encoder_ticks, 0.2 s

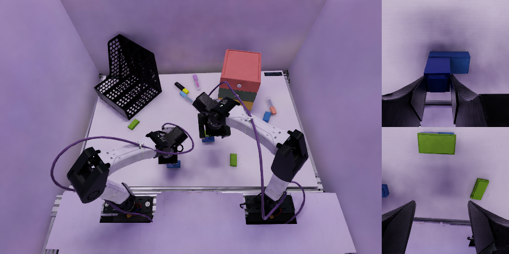R joints 45 98 90 -66 13 39, 255 -69 149, 34 2 -94, 7 -100 0, 74. L joints -49 81 50 -45 -14 -48, 180 127 51, 33 1 -94, 2 -100 0, 31. Camera -185 8 952, 52 2 -86, 0 -100 -2
2560,3167,3067,1297,2195,2497,74,1494,2975,2616,1531,1885,1506,31

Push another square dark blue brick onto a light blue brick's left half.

2560,3167,3067,1297,2195,2497,74,1493,2993,2601,1514,1892,1510,17
